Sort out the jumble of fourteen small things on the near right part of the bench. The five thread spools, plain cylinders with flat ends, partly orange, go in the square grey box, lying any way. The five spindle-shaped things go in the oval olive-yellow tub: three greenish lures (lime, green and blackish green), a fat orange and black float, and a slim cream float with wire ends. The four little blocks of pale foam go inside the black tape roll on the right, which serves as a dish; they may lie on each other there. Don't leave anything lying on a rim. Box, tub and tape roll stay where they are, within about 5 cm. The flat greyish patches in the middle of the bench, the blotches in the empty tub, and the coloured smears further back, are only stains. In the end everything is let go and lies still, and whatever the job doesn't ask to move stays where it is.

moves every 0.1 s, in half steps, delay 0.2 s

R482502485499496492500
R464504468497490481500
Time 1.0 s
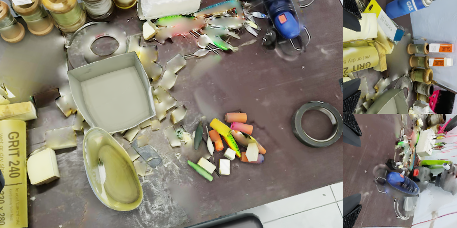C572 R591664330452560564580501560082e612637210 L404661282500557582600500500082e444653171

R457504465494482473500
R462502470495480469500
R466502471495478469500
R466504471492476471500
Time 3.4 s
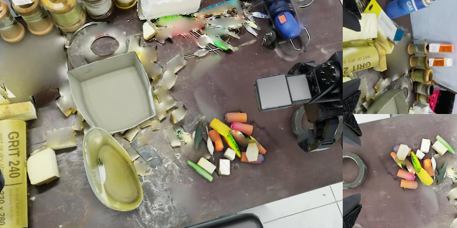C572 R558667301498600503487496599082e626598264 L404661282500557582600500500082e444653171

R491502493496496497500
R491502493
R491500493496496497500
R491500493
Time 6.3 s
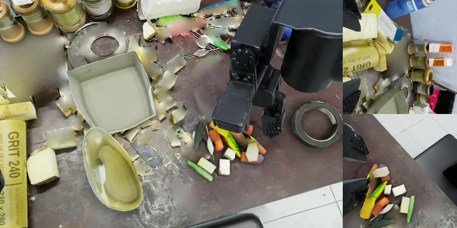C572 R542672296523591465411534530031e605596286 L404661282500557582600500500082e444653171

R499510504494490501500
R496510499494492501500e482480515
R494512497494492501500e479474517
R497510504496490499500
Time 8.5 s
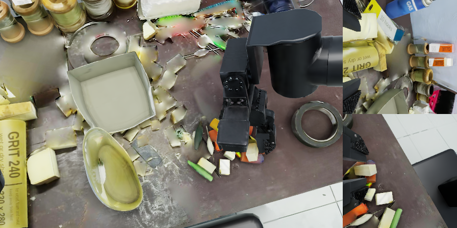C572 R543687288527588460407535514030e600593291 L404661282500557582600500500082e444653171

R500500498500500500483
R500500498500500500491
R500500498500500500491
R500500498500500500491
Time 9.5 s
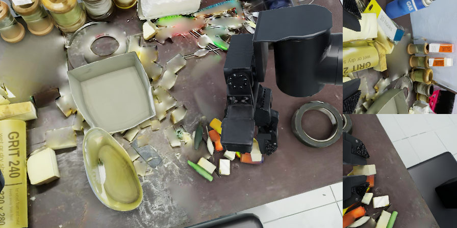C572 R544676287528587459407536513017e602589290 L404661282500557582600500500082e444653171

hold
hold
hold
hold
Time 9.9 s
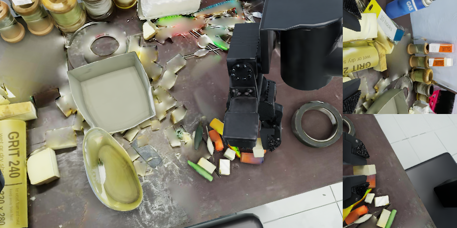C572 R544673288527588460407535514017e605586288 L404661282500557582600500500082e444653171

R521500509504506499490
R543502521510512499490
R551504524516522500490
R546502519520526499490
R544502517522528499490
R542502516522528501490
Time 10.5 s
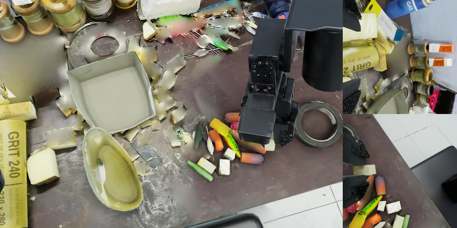C572 R552674292523591467410533530017e612585282 L404661282500557582600500500082e444653171

R544504517520528503490
R544504519520528503490
R544504519519530505490
R542504518519530505490
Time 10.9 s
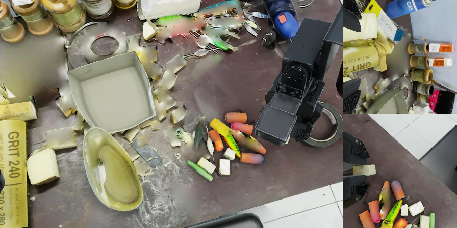C572 R561675297516596477419525552017e622584272 L404661282500557582600500500082e444653171

R544508517519530505490
R542510516517530507490
R542514514515530508490
R538514514515528506490
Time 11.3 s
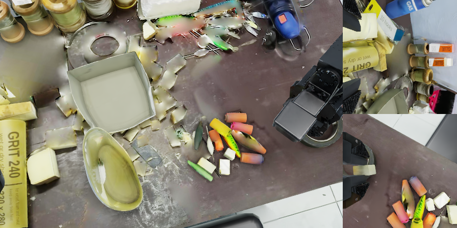C572 R570677301507599489431513571017e630585260 L404661282500557582600500500082e444653171

R527510506510518503490
R519510505506512503490
R519510507506512503490
R521512505504512503490
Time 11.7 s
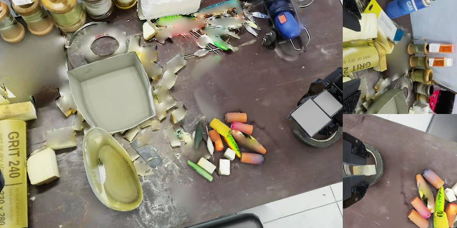C572 R575679304502600496442504581017e633585252 L404661282500557582600500500082e444653171

R518510505504510503490
R514506504502506502490
R512506502
R512508504500502500490
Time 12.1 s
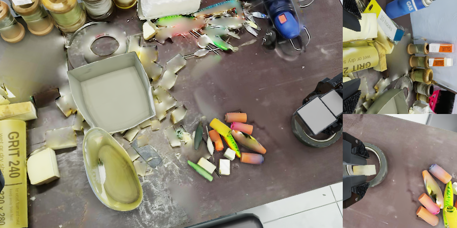C572 R578680305500600499447501585017e634586249 L404661282500557582600500500082e444653171

R512508504502504500490
R512508502
R512508502
R508506501
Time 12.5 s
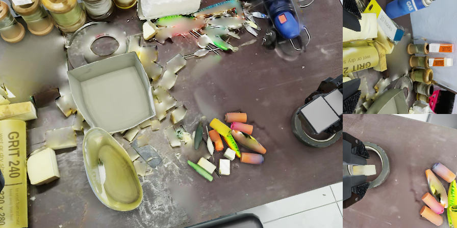C572 R579682306499600500448500585017e635586248 L404661282500557582600500500082e444653171

R506502501
R504500499
R504500499
hold
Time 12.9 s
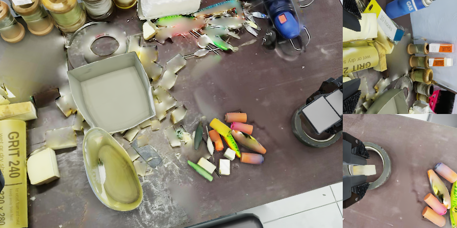C572 R580682306499600500448500586017e635586248 L404661282500557582600500500082e444653171

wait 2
R500514498
R500524498
R500528498
R500522498
R500514500
R500512500
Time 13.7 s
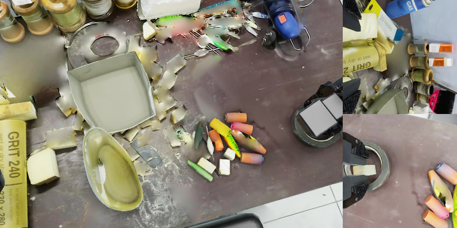C572 R580686306499600500448500586017e634586249 L404661282500557582600500500082e444653171

R500512502
R502514500
R502514500
R500514500
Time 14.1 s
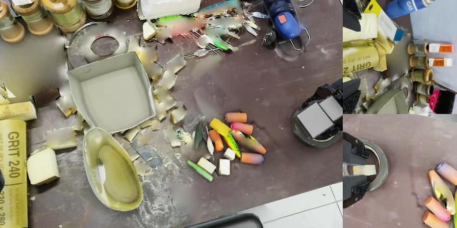C572 R580688306499600500448500586017e634586251 L404661282500557582600500500082e444653171

R500508500
R502504500
hold
hold
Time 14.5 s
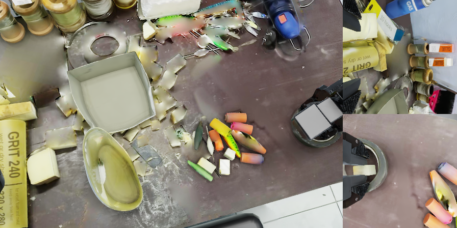C572 R580690306500600500448500586017e634586251 L404661282500557582600500500082e444653171

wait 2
R500502500500500500514
R500500500500500500508
R500500500500500500506
hold
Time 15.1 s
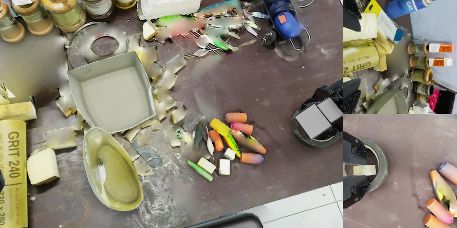C572 R580690306500600500448500586023e634586251 L404661282500557582600500500082e444653171

hold
hold
R494476497
R488450496500502500500
R467450493502516500500
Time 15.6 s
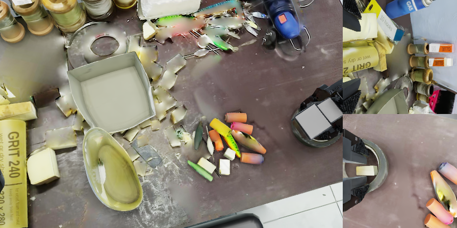C572 R580688304500600499449501586023e633586252 L404661282500557582600500500082e444653171

R450466484502526500500
R441478475500528500500
R442482479502532500500
R444484482502534500500
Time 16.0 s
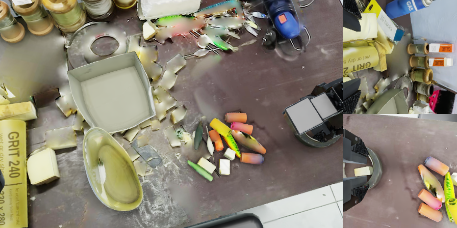C572 R573682301500600499464501593023e632586255 L404661282500557582600500500082e444653171

R444484480502532500500
R446482484504532501500
R447482486504532501500
R447480490504534501500
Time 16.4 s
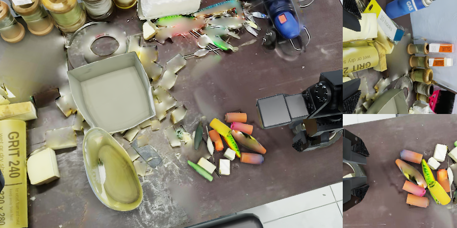C572 R562681296500600498490502599023e625586268 L404661282500557582600500500082e444653171

R445482492504536501500e442520562
R441482487502540500500e441504560
R434478482502546500500e443490556
R428474481502552500505e446478551
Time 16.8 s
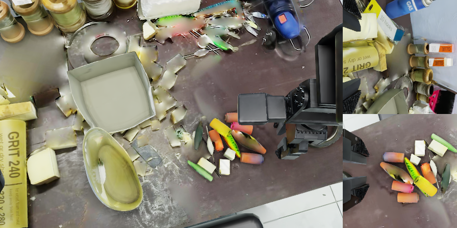C572 R555680292500600499508501600023e617588278 L404661282500557582600500500082e444653171

R432474482502552498500e453474544
R453478491503546494500e465476531
R470486498501534494500e472482522
R480498499501516496500
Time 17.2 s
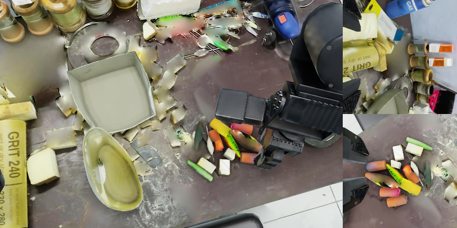C572 R543676288498600499533501594027e610586284 L404661282500557582600500500082e444653171

R481498493500510498500
R485498494500508500500
R490500497
R490498497
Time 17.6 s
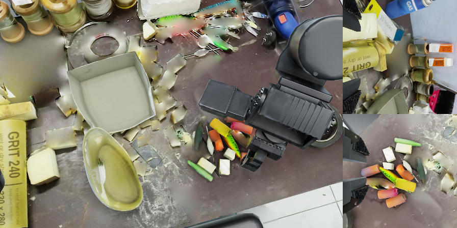C572 R539676287500600500543500590028e607584287 L404661282500557582600500500082e444653171

R489498494
R489498494500502500500
R489500492
R489500494
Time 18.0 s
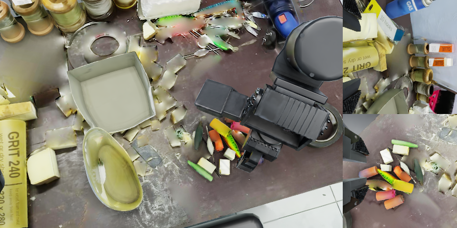C572 R537676286500600500544500590028e606584288 L404661282500557582600500500082e444653171

R492498497
R498498498
hold
hold
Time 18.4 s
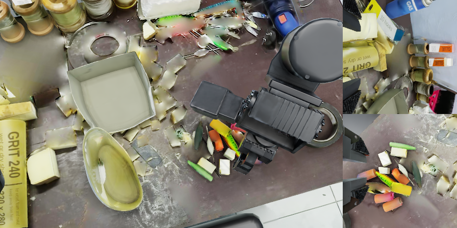C572 R536675286500600499544501590028e604585289 L404661282500557582600500500082e444653171

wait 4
R485516508500510500500
R467532515500518500500
R474548512500516500500
R489554506500512500500
R498548498498506500500
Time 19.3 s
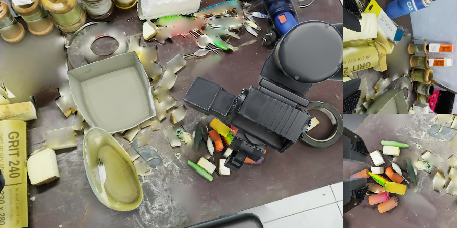C572 R532680288499600501552500586028e602587290 L404661282500557582600500500082e444653171

R499538496
R498528498
R498522498
R498512498498500500479
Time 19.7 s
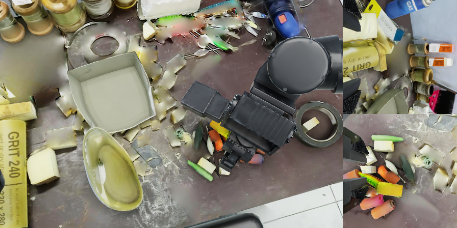C572 R532688288500600500554500584028e601591290 L404661282500557582600500500082e444653171

R498506498498500500479
R500502500500500500484
R500502498500500500494
R500502498500500500494
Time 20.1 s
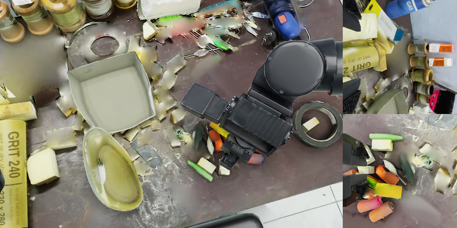C572 R532690288500600500554500584014e601591290 L404661282500557582600500500082e444653171

R500502498500500500494
R500484498
R500466500
R499436504
R497416504
R495444507
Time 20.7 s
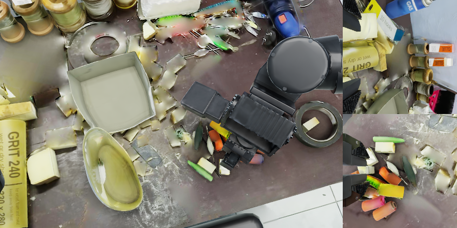C572 R532683287500600499555501584014e601589290 L404661282500557582600500500082e444653171

R497480508e502500498
Re500510498
hold
hold
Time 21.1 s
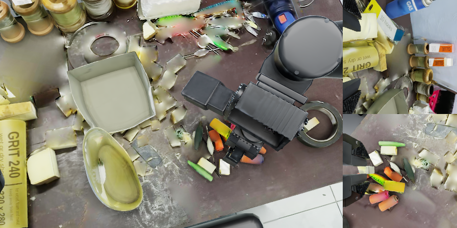C572 R532676287500600500554500584014e603586289 L404661282500557582600500500082e444653171

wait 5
R523502509
R546502517500502500490
R557502523500508500490
R557502523500510500490
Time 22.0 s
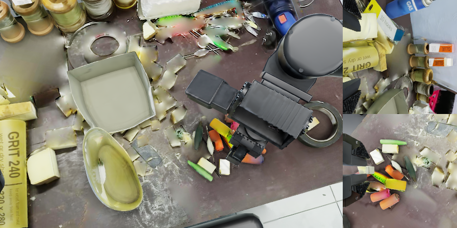C572 R536676290500600500554500584014e606586287 L404661282500557582600500500082e444653171

R559504523500510500490
R559504523500510500490
R559504523500512500490
R559504525500512500490
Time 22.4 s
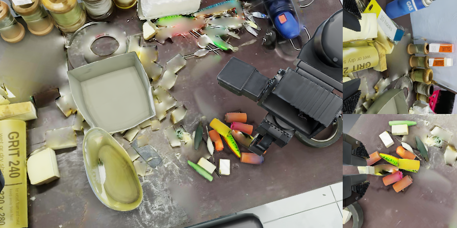C572 R549677294500600500560500580014e614586280 L404661282500557582600500500082e444653171

R559504523500512500490
R559504523500512500490
R561504523500510500490
R561504525500510500490
